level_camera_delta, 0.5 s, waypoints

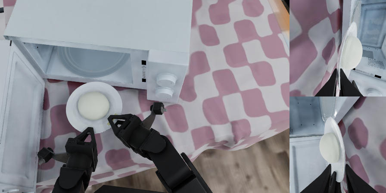R -83 700 221, -72 41 56, 35 91 -22, 25. L -150 711 194, 10 43 90, 5 -90 43, 6. Camera 795, 0 92 39, 100 0 0

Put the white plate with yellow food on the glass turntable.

R519491487500501499501 L499494502503500500494
